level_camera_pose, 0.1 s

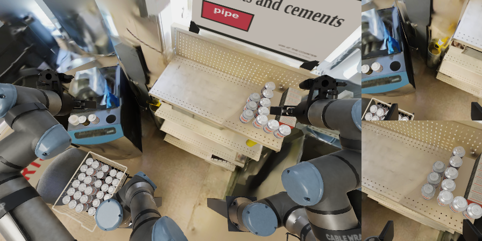R 368 549 281, 0 87 50, 100 2 -3, 87. L -394 569 321, 2 89 45, 100 -1 -2, 88. Camera 979, -2 91 40, 100 2 0
R592637320500587550600502497087 L401642330502589545600499498088

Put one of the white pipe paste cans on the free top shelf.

L379647348500590544600500499088
